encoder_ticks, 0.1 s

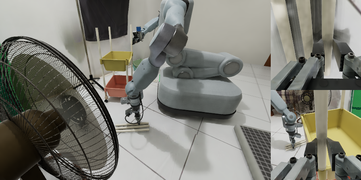R joints -102 -4 37 114 67 21 -46, 330 -130 484, 17 95 -27, 98 -18 -2, 15. L joints 49 -22 43 -86 -115 30 -30, 164 409 13, -14 -4 -99, 28 -96 0, 15. Camera 76 1033 657, 16 -85 -50, -98 -19 0
883,2001,2466,3350,2806,2291,1528,15,2601,1800,2538,1065,741,2390,1712,15

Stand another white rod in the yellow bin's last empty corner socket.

856,1976,2470,3346,2806,2322,1543,0,2597,1814,2537,1043,729,2390,1700,4
